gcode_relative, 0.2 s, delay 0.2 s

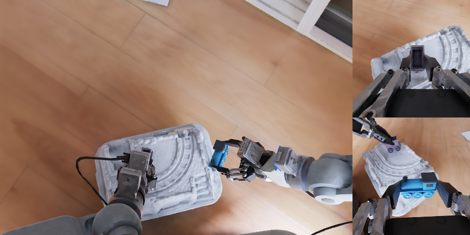R 297 -77 269, 37 68 -63, 85 -52 -6, 64. L 318 104 257, 58 -20 -78, -34 -94 0, 23. Camera 117 53 1445, 24 -3 -97, -14 -99 0

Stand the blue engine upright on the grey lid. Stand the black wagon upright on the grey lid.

T1 G91 G1 X-0.8 Y4.2 Z-0.6 A1.0 B-1.2 C1.6 S48.1
T2 G91 G1 X0.3 Y-0.2 Z-3.8 A0.0 B0.0 C0.0 S7.2
